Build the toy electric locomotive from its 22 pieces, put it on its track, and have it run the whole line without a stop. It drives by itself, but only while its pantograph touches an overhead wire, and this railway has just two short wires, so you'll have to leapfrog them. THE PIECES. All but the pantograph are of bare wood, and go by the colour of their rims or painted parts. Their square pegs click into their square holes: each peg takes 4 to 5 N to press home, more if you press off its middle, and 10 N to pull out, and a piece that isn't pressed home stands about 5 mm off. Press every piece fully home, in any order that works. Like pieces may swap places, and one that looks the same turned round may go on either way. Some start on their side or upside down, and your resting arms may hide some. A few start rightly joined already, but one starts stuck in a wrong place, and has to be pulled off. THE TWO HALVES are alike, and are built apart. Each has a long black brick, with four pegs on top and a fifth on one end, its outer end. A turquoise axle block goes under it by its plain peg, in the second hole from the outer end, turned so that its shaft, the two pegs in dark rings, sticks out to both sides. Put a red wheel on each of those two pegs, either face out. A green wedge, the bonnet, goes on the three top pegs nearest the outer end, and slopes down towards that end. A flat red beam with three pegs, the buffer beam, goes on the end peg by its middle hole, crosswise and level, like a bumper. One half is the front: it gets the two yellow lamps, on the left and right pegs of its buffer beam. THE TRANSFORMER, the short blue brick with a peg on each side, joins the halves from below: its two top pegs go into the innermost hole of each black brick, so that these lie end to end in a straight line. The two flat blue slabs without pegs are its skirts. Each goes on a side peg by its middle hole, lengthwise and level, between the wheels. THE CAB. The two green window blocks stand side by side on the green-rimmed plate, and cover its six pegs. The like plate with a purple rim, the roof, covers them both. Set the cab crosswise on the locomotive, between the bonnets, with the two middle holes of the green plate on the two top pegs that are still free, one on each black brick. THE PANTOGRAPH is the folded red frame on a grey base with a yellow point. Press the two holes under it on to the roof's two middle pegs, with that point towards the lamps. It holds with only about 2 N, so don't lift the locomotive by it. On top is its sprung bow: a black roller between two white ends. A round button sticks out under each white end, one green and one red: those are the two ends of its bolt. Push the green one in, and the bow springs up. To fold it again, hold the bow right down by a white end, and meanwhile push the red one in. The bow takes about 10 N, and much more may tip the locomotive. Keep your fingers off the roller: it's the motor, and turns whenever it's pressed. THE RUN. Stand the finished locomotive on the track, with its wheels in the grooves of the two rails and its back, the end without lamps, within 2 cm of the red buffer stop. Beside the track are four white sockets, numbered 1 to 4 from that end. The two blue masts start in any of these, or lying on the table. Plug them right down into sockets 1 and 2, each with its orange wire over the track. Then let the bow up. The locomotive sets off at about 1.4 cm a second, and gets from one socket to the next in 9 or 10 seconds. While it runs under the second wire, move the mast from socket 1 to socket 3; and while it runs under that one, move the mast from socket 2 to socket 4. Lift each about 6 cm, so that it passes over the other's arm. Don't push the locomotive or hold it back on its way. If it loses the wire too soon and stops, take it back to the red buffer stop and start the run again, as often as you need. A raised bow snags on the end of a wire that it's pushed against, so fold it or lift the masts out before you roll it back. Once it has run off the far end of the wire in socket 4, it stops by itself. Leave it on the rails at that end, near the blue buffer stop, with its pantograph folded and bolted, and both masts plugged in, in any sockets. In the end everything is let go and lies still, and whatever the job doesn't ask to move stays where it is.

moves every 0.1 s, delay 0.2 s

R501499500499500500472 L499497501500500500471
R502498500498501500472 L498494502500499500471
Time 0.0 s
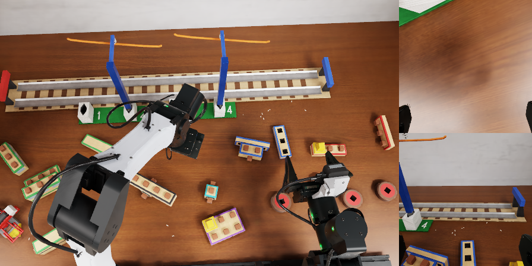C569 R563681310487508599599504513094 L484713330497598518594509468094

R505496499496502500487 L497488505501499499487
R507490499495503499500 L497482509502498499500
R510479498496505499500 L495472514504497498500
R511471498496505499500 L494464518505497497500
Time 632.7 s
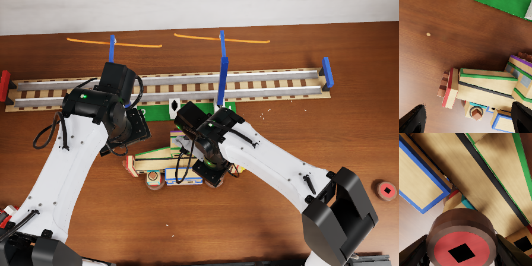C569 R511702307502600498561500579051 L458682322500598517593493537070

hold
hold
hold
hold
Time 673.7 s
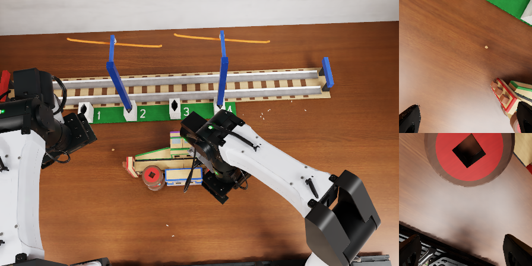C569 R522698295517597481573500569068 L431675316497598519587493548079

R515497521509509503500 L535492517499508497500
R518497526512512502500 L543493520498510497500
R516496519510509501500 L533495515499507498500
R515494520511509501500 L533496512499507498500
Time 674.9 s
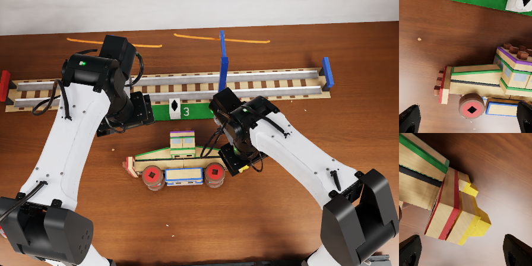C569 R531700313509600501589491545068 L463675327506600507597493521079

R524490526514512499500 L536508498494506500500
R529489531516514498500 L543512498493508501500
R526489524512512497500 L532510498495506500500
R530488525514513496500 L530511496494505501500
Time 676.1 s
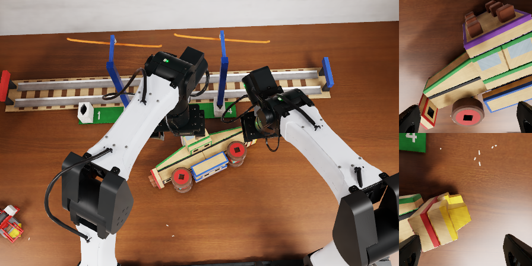C569 R544698335509595528599488509068 L489689325502599489600498502079

R522466498505500504500 L504506496
R512466492502494506500 L504505496
R503468494502492507500 L504504496
R499468498503491507500 L504504496
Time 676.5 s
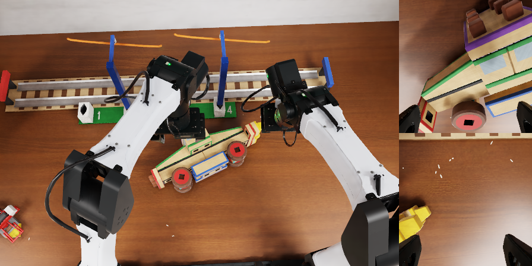C569 R555693336513594531599487499068 L488691324502599488600498502079

R498470499504492507500 L504504496
R499471500504493506500 L504505496
R500472500505494506500 L504504496
R500474501506495505500 L504504497
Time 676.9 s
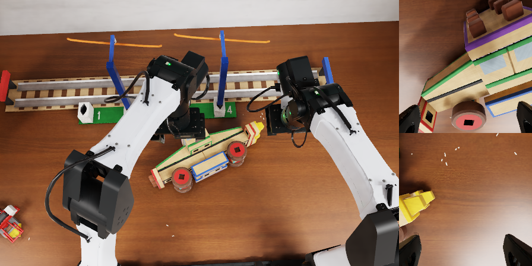C569 R555689333506596528600493506068 L488691324502599488600498502079

R501475500505495505500 L503504497
R501474499505495505500 L503504497
R501474500506496505500 L503504497
R501476502506497504500 L504503497
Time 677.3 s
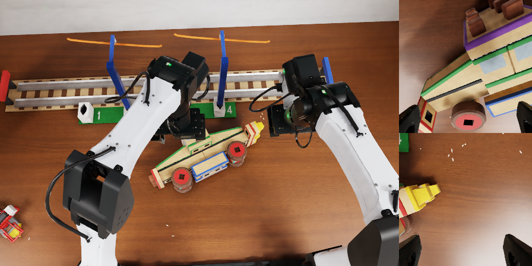C569 R554686331501596526599496510068 L489691324502599488600499502079

R501478504506497503500 L504503498
R502481505506498502500 L503503498
R502483504506499502500 L502503498
R502483504506499502500 L502502499
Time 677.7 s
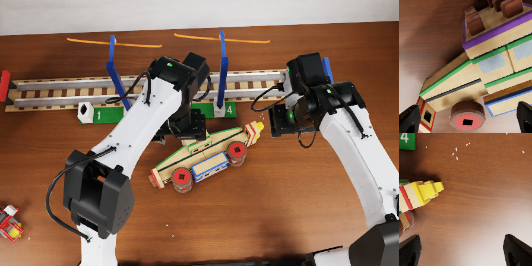C569 R554684331498596526599499512068 L489692323502599487600499502079

R502483504506499502500 L502502498
R503483504506499502500 L502502499
R503483504506499502500 L502502499
R503483504506499502500 L502502499
R503483504506499502500 L502502499
R503483504506499501500 L502502499
R502485504505499501500 L502502499
R500490503504499501500
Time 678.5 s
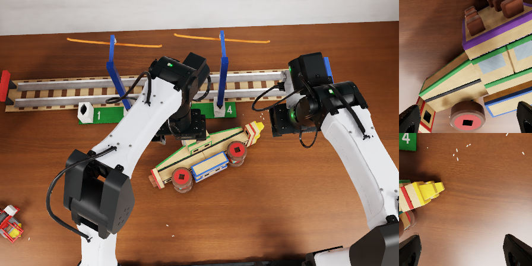C569 R554683331497596527599499512068 L489692323502599487600499502079

R500494502
R500495501
R501495501
R501495502
R501495502
R501495502
R501495502
R501495502
R501496502
R500496502
R500496501
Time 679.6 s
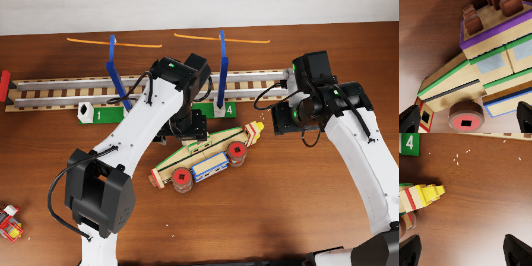C569 R555681331496595530599500513068 L489692323501599487600499502079

R499497501
R499497501
R500497502
R500498502
R499498502
R499498502
R500498502
R500498502
R500498502
R499498502
R500498502 L501500500500499500500
R500498501 L502500501500497500500
R499498501 L503499502500495500500
R499498501 L505499504500494500500
R500498501 L508497506501492499500
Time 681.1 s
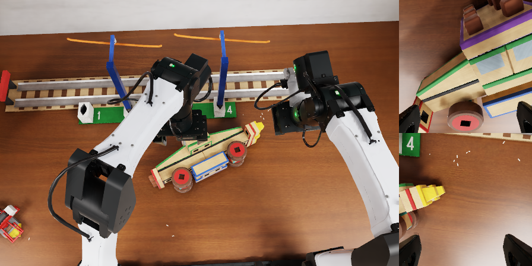C569 R555681331496595530599500513068 L490693323501599486600499503079

R500498501 L510495508502490499500
R499498501 L512494509502485499500
R500498501 L513494510502482499500
R500498501 L510495507501486499500
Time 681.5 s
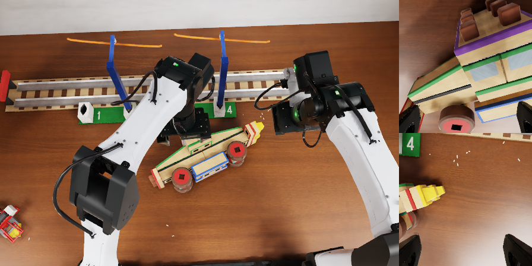C569 R555681331496595531599500513068 L492693324502599486599499511079

R499498501 L509495506501486499500
R499498502 L509495506501487499500
R500498501 L510495507501487500500
R499498501 L508495505501490500500
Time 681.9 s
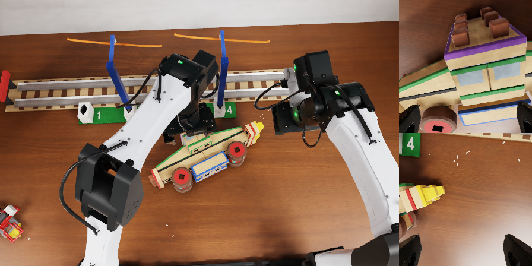C569 R555681331496595531599500513068 L495693326504599487597499525079

R500498501 L507496505501490499500
R499498501 L507495506501489499500
R499498501 L507495506501491499500
R500498501 L506495505501492499500
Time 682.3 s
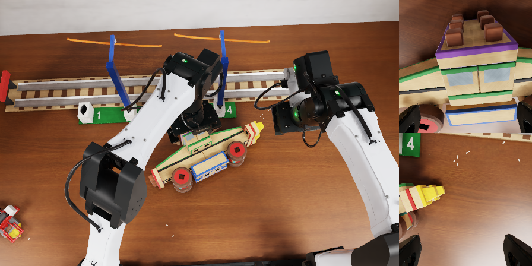C569 R555681331496595531599500513068 L497693327505599487593499536079

R499498501 L505496504500493499500
R499498501 L504495504501495499500
R500498501 L503496503501497500500
R500498501 L502495503
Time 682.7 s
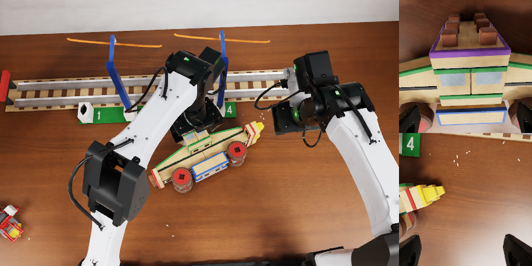C569 R555681331496595531599500513068 L499693328507599488590499543079

R499498501 L502495503
R499498501 L501496503
R499498501 L500496503
R500498501 L500496503
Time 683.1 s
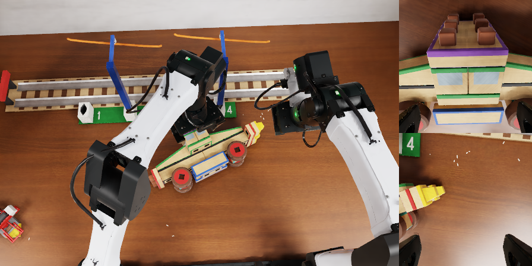C569 R555681331496595531599500513068 L499693329507599488590500544079

R499498501 L500496502
R500498501 L500496502
R500498501 L500496503
R500499501 L500496502
R499499501 L500496503
L500496502
L500496502
L500496503
L500495503
L500494503
L500495503
L500495504
L500496503
L500497502
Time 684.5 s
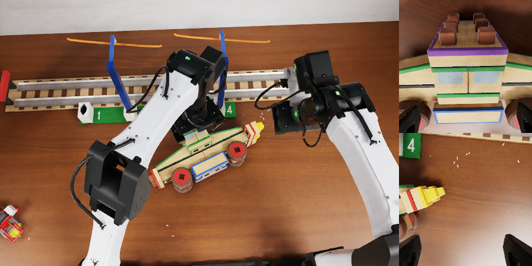C569 R555680332496595531599500513068 L499693329507599487590500544079

L500497502
L500497502
L500497502
L500497502
L500497502
L500497502
L500497502
L500497502
L500497502
L500497502
L500497502
L500497502
L500497502
L500499502
L500502502
L500507500
L500512499
L498517495
L498517495
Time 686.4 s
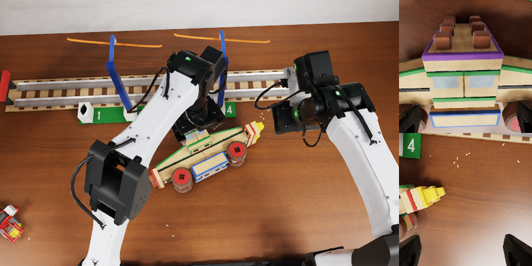C569 R555680332496595531599500513068 L500695329507599489590498544079

L498511495
L498506496
L499505498
L498505497
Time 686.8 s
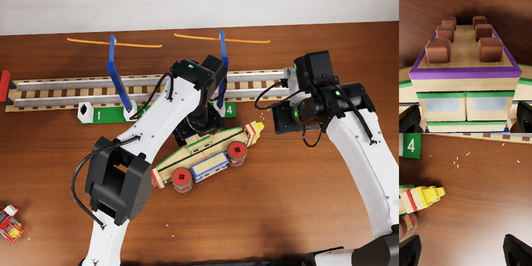C569 R555680332496595531599500513068 L500701328507599487590500544079

L498504497
L498501497
L498500498
L499501498
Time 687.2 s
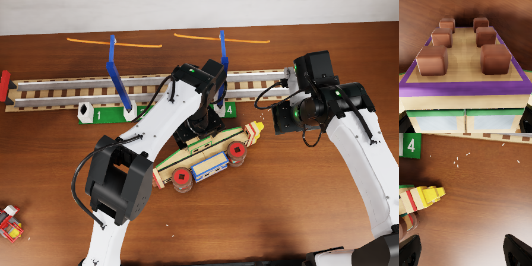C569 R555680332496595531599500513068 L500705328506599487590500544079

L498502498
L498499497
L498496498
L498496498
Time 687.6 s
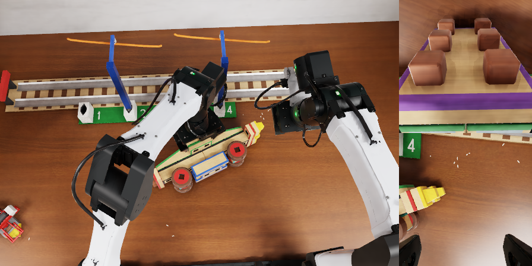C569 R555680332496595531599500513068 L500706328507599487590500544079

L498496498
L498496498
L498496498
L498496498
L498496498
L499496499
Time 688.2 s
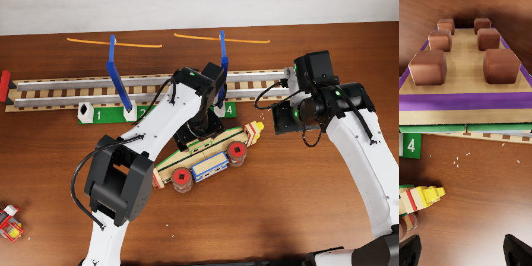C569 R555680332496595531599500513068 L500707328507599488589499545079

L500497500
L500497501
L500497500
L500496500
L500496500
L500497501
L500497501
L500496501
L500496500
L500496501501500499460
L500496501501500499460
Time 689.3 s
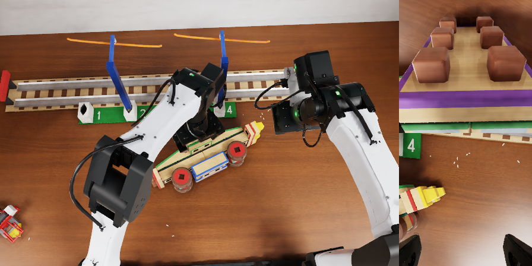C569 R555680332496595531599500513068 L500706327507599487590500545079

L500497501501500499460
L499497500501500500460
L499497500501500500460
L499496501
